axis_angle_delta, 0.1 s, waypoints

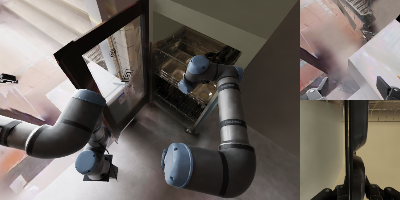R 525 -422 783, 68 -72 9, 73 69 -3, 31. L 326 697 741, 46 9 -88, 24 -97 2, 88. Camera -113 -39 1314, 53 2 -85, 3 -100 0

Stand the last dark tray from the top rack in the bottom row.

right position: 0.6 0.5 0.6; rotation: -0.99 -0.03 0.14 2.9; gripper: 0.0
left position: 0.0 0.1 0.0; rotation: 0.09 -0.03 -1.00 0.2
